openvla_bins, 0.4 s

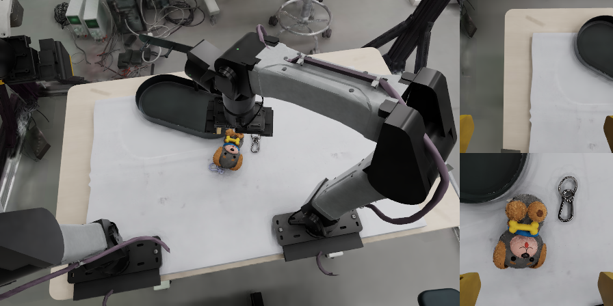R 21 -52 654, 3 30 95, 100 6 -5, 83. L -339 -136 499, -9 -2 100, 98 -15 9, 94. Camera 696, 0 -45 -89

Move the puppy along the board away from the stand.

124 131 140 125 129 130 222 128 128 128 128 128 128 255
